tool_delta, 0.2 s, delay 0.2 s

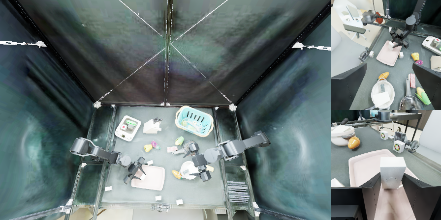R -132 1077 33, 74 43 -51, -56 -1 -83, 33. L 139 816 76, -74 63 -23, -30 0 95, 86. Camera 1127, 2 90 45, 100 -2 0

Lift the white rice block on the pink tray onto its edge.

R496499501500500500467 L500500500
